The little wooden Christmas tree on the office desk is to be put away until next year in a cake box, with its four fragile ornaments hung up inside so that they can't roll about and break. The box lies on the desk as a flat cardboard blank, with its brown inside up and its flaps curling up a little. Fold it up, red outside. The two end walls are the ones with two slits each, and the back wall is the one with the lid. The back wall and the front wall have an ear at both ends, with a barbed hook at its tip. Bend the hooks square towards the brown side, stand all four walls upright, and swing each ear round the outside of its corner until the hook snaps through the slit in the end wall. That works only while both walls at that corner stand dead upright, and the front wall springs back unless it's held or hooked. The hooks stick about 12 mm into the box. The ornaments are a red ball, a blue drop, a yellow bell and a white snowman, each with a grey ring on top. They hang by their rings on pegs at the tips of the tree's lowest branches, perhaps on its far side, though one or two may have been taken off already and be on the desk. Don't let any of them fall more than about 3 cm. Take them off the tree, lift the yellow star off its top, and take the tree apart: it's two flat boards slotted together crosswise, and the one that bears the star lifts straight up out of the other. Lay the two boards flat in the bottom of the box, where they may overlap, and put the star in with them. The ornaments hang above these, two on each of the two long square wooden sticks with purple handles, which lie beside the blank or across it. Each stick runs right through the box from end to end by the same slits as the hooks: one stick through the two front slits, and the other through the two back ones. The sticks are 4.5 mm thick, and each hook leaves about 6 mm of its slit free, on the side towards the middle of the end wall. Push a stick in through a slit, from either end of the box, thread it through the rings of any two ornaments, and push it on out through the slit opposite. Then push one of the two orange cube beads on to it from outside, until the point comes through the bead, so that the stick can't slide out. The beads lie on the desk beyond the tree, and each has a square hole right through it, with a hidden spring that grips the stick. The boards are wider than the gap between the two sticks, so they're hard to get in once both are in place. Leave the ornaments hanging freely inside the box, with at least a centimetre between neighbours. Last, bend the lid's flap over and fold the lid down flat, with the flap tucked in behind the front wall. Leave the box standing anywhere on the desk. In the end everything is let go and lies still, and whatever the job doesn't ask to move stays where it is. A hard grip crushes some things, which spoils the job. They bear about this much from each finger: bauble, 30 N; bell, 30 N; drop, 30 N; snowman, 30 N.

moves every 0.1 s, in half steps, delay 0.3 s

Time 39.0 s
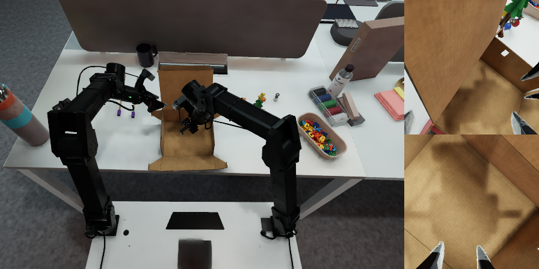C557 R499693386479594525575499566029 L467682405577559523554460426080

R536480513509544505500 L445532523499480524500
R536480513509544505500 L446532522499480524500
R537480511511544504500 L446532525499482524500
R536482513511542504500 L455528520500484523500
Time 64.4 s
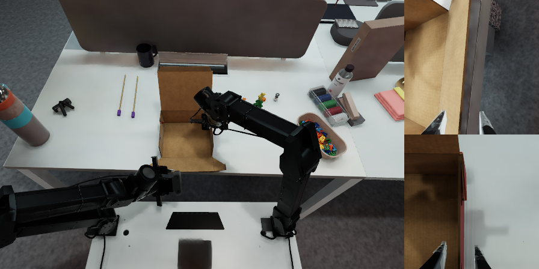C557 R516692387498591542600500505024 L479707342554562557508564423028

L503504495
L502504496
L503504498
L503504498
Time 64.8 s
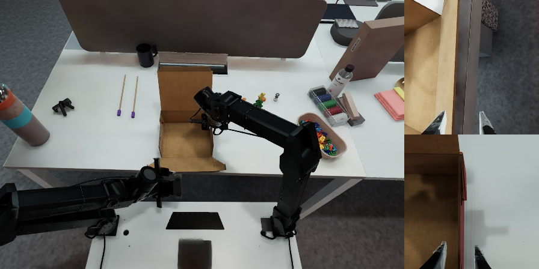C557 R516692387498591542600500505024 L480707341555563556504564423028

L502502496
L500502497
hold
hold
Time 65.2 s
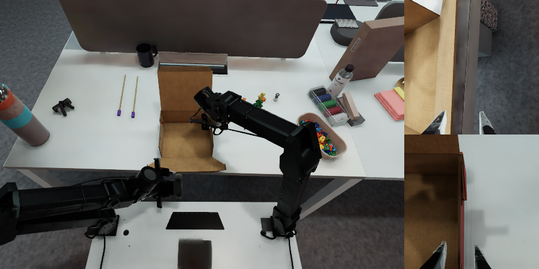C557 R516692387498591542600500505024 L480708341555563555504564423028

hold
hold
hold
R499518498 L497506515500502500500
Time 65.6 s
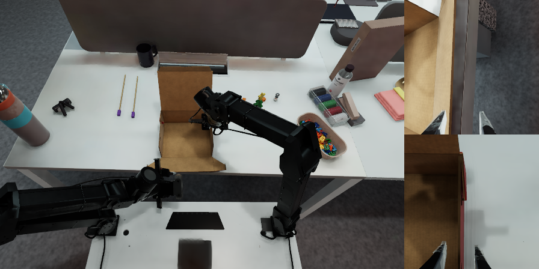C557 R516692387498591542600500505024 L480708341555563555504564423028

R496536498500502500500 L492512529
R493544498 L494514535
R492544499 L497512535504506499500
R493526501504502502475 L501506527504506499484
R495508504504502502475 L504498518504506499484
R497498505503502500488 L505478519502504499486
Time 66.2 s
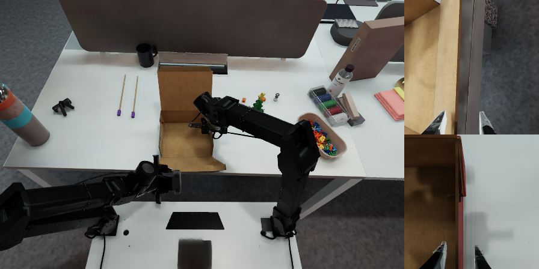C557 R516698386499591541600500504024 L478711346554564555504563423028

R498498504 L503460526502502499495
L501458530492502499490
L500466528482502499493
L500478523470502501500
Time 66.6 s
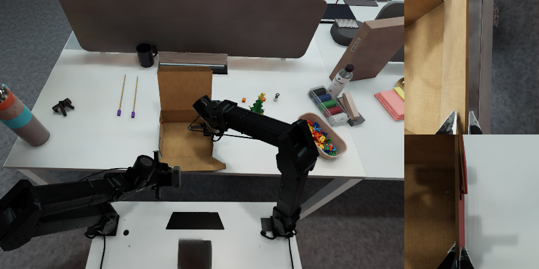C557 R515701386498591541600500503003 L478708351555563555503564423008

L500486516462504500500
L499488518460502498500
L498490517460502498500
L500492516462502500499
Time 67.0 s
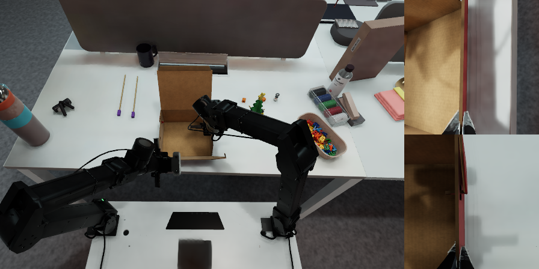C557 R515700387498591542600500503003 L478703357556569547503554416002

L500494516462502500499
L500496516463502499499
L500498513469500499499
L500498510473500498499
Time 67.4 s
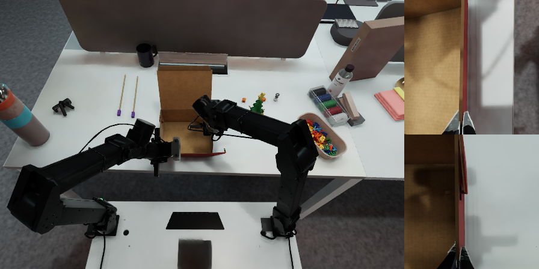C557 R515700387499591542600500503003 L478701361556579525503529404002

L499498508476500499499
L497500510476500499499
L499498508476500499499
L499500506482500499499
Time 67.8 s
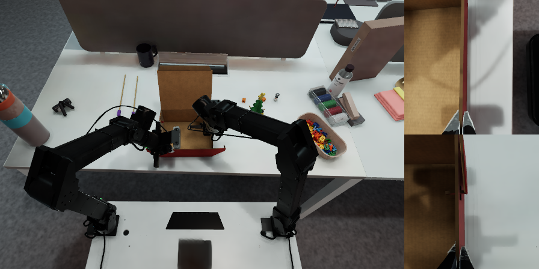C557 R515700387499591542600500503003 L478700364557582511503511401002

L500500500489500499499
hold
hold
hold
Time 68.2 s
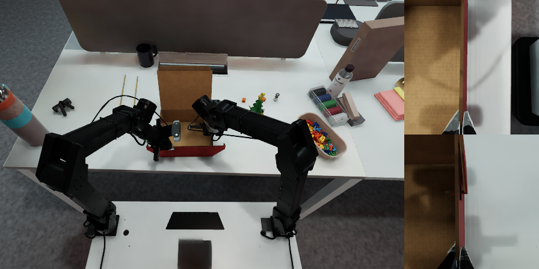C557 R515700387499591542600500503003 L478700366557582503503501400002

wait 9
R501500502501500502523
R501500502501500502523
R501498502500500500516
hold
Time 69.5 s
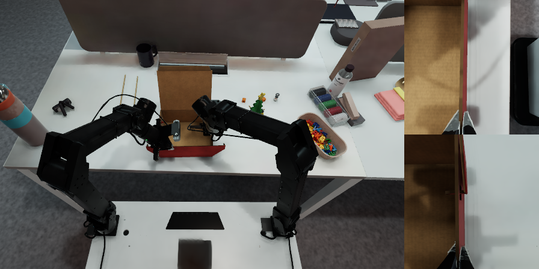C557 R515701386499591542600500503005 L477700366557582502503500400002

hold
hold
hold
R502478499
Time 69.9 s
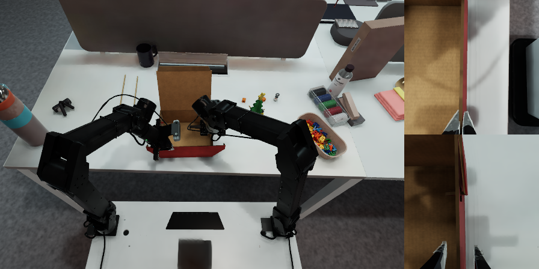C557 R515701387498591542600500503024 L477700366558582501504499400002

R500454497
R502440499
R500440497
R502448493
R503450490
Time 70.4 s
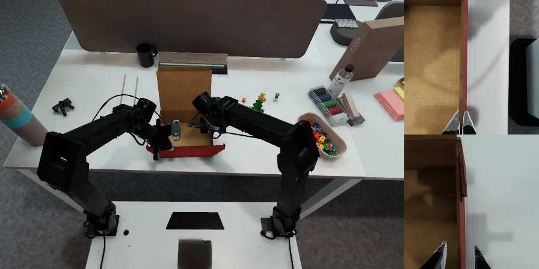C557 R515695387498591542600501503024 L477700366558582501504499400002

R505474481490510500531
R506496472481520502531
R507516464474526505518
R505524461472528507500
